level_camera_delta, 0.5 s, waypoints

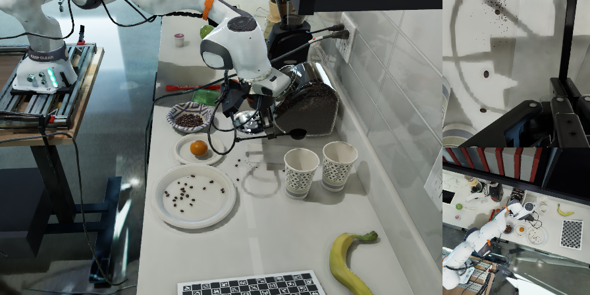R 144 730 930, 27 96 1, -4 0 100, 6. Camera 808, 0 64 77, 100 0 0

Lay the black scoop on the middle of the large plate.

R489498503501500502494
